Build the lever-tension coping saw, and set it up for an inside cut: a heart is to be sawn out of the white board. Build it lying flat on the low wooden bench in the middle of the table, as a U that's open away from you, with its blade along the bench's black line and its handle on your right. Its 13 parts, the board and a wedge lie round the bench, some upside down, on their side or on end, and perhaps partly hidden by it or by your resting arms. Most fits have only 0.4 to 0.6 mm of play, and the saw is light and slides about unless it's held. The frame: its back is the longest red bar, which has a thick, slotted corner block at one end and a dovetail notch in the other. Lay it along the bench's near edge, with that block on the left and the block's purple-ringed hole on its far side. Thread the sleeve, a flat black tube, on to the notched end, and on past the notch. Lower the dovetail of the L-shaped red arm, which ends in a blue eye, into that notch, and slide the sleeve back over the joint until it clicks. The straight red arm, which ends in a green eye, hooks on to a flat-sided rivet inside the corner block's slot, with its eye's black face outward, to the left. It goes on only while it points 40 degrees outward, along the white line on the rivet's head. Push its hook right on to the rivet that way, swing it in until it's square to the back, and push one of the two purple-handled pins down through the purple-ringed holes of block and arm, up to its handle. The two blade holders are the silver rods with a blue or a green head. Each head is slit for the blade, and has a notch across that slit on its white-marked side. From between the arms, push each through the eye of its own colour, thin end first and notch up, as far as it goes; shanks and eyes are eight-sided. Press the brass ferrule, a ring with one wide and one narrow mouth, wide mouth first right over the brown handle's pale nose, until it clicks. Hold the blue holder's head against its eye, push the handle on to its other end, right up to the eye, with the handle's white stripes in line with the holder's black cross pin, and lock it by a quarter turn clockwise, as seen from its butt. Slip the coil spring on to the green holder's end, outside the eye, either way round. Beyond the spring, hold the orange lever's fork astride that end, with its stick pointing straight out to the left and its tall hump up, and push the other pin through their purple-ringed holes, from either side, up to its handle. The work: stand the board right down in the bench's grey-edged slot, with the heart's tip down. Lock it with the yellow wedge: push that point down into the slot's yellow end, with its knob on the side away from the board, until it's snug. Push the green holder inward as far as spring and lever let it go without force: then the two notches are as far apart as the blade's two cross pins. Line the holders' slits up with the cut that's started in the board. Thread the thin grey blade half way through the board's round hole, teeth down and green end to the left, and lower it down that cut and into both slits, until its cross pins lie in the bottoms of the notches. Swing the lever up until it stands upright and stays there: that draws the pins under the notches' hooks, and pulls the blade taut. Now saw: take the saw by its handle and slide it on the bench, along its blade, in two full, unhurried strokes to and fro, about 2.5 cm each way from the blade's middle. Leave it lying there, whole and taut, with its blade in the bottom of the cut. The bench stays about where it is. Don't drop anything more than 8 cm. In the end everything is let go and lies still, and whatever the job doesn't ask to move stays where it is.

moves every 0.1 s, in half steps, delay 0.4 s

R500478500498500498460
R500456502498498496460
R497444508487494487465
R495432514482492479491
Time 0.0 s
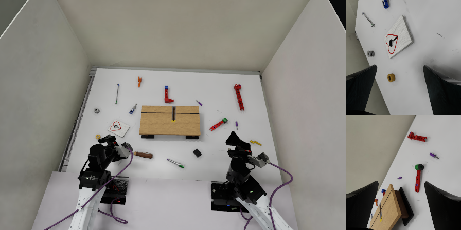C562 R575704328543509590546584470086 L424731334523548584541574447085

R494438523476488472495
R488452529469484466500
R486458533469480466500
R483456537469476466500
R483458543471474466500
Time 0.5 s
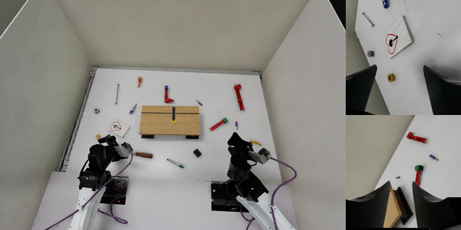C562 R575698330542515589553575462040 L424731334523548584541574447085

R485460549472474468500
R488462557472472468500
R488460563472470470500
R491462571474468472500
R493462577476466474500
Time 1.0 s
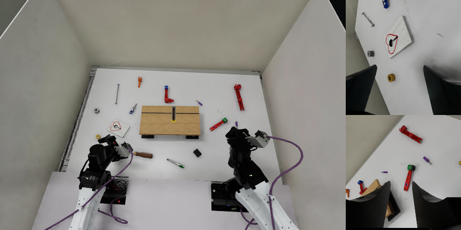C562 R573696337538530588571551452040 L424731334523548584541574447085

R500470582478464476500
R504472588478462477500
R511474591482462479500
R515470597487460481500
R521478595489460483500
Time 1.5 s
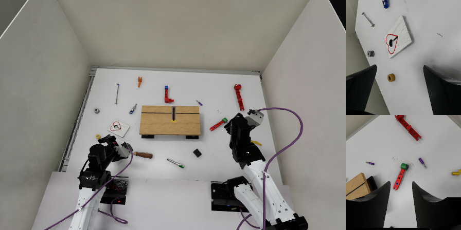C562 R574699349532548581585524453040 L424731334523548584541574447085

R525482594493462484500
R529484594495462488500
R533486594499464488500
R539486593501464490500
R541490589503464492500
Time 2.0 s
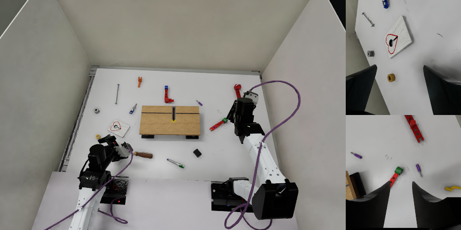C562 R579705363522564574594507466040 L424731334523548584541574447085

R544492587507466491500
R548494585508466493500
R550498581510468493500
R552498580512468493500
R553504574514468495500
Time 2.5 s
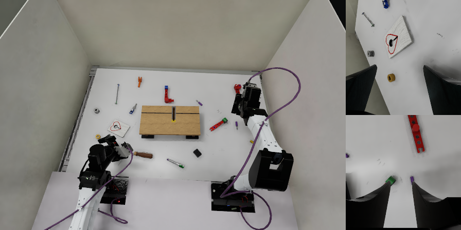C562 R587714375511573567598502481040 L424731334523548584541574447085

R551504571514470495500
R539490561518476495500
R526488554520480495500
R516486549522484494500
R515488547522488494500
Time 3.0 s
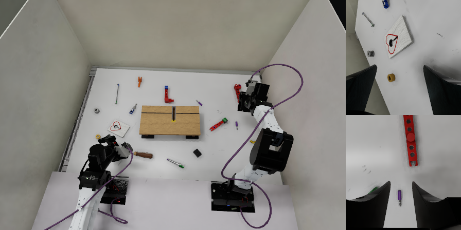C562 R596723382502577564600503494040 L424731334523548584541574447085

R517494543520490495500
R517488535516492495500
R512488531516494495500
R508488529516496495500
R508490531516496497500
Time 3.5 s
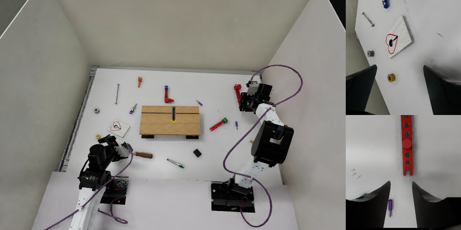C562 R600729386496576564600504502040 L424731334523548584541574447085

R506496528514496497500
R504502524512496497500
R504504522510496497500
R503496520510496497500
R503490520510496497500
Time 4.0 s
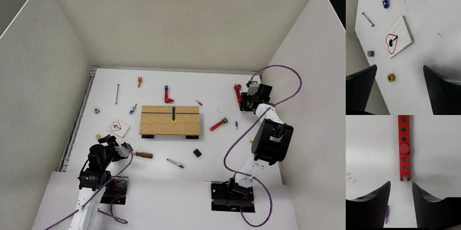C562 R601731389496575566600503503040 L424731334523548584541574447085

R503484520512496497500
R503482520512496497500
R503482520512496497500
R503484518512496497500
R503484516510496497500
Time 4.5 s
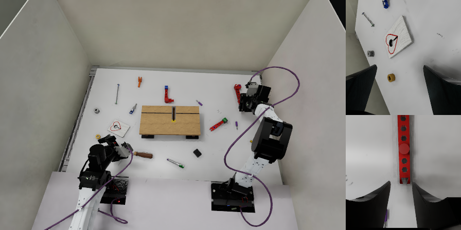C562 R601734389496575566600503503040 L424731334523548584541574447085

R503488510508498497500
R502492504
R502496502
hold
R502496498
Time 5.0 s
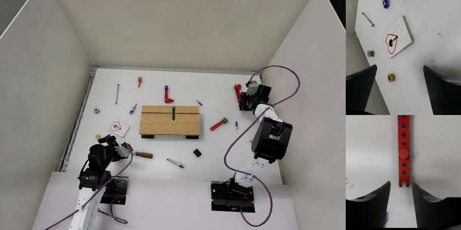C562 R601733391496573569600502505040 L424731334523548584541574447085

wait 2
R500496498
R500496500
R500496500
R500496500
R500496500
R501508512
R504518522500498500500
R504524530
R504532534
R505528536
R505516538
R505508540508498497500
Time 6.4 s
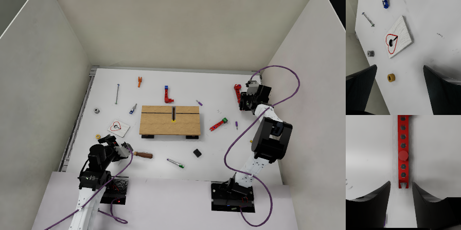C562 R601733392496572569600501505040 L424731334523548584541574446085

R505502538508498497500
R505506536506498498500
R504508534506498498500
R504508532
R504504528
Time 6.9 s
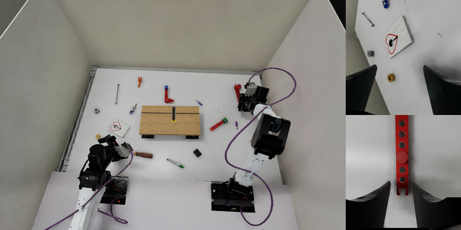C562 R602739393495573568600502505040 L424731334523548584541574446085

R504500526
R504498524
R502498524
R502500524
R501500520
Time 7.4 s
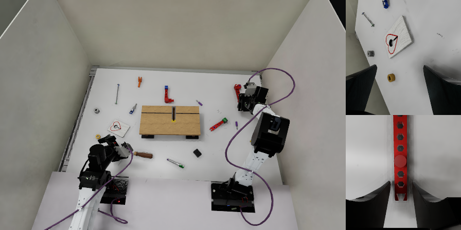C562 R602741395495573568600502505040 L424731334523548584541574446085

R499498512502498500471
R496498506500498500471
R496496504500498500479
R496498502500500500489
R496498500500500500489
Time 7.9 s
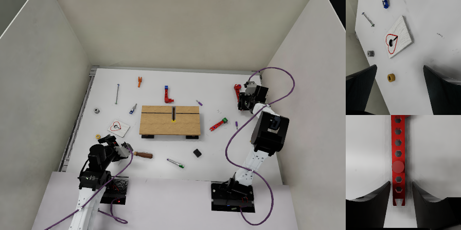C562 R603742397496572569600501505032 L424731334523548584541574446085

R496498498500500500489
R496498498
R496498498
R498498498
hold
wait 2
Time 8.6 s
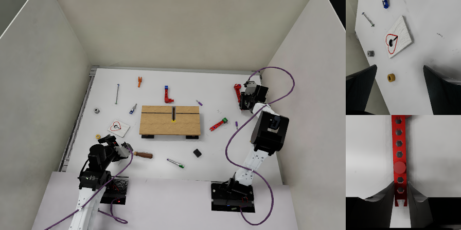C562 R603741398495572570600501506022 L424731334523548584541574446085

R500484498
R500470500
R494454500500498500490
R490438501500496500490
R448426500500480498490
R410414502502468498490
R365404498502450496490
R339402492502440498490
R334406476502436498490
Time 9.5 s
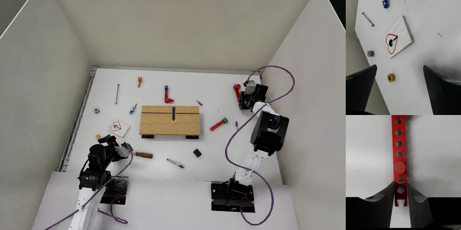C562 R601739398494574567600502507022 L424731334523548584541574446085

R337410462500436500490
R344414445500436500490
R347414437498436500490
R348422423500434500490
R349430415500432502490
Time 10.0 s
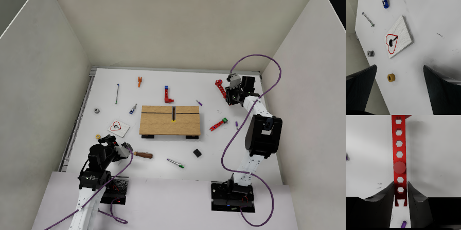C562 R573726397473574562592500540022 L424731334523548584541574446085

R350452400500430502490
R354470392498428504490
R359488382498428504490
R364502369496426504490
R375514355494426504490
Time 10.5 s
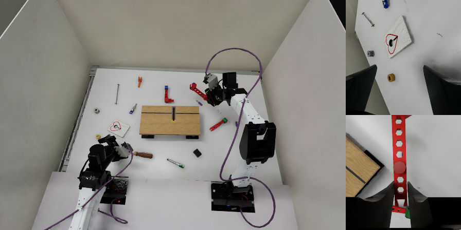C562 R543715385452575546568499573022 L424731334523548584541574446085

R383516346494426506490
R403514355495432508490
R420510363495438508490
R453520405497458508490
R479534437494474506490
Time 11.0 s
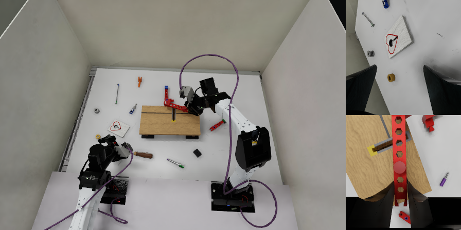C562 R518714367437574524534499594022 L424731334523548584541574446085

R499536464494488504490
R501528482496494506490
R497516490498496506490
R497510490498496506490
R499506488496496506490
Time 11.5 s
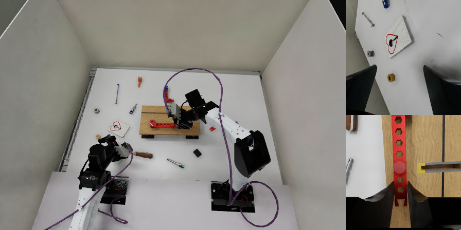C562 R505718349432573503505501600022 L424731334523548584541574446085

R499508486496496506490
R501508484494496504490
R501508484494496504490
R501504486494496504490
R501500490
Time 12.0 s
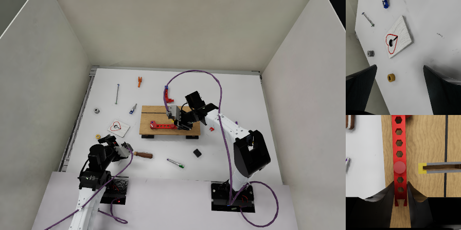C562 R505720349432573504505499600022 L424731334523548584541574446085

R502498496
hold
hold
hold
hold
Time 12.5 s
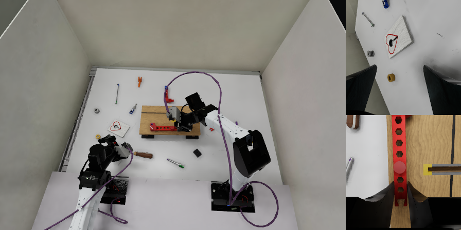C562 R505721347430572501502501600022 L424731334523548584541574446085

R506500504
R509502507500500502490
R511506507
R511510507
R508510505
R504508504
R502506504
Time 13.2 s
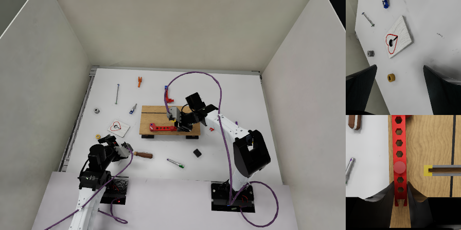C562 R505721347429571500502501600022 L424731334523548584541574446085

R502506504
R502506504
R500506504
R500506502
R500506502
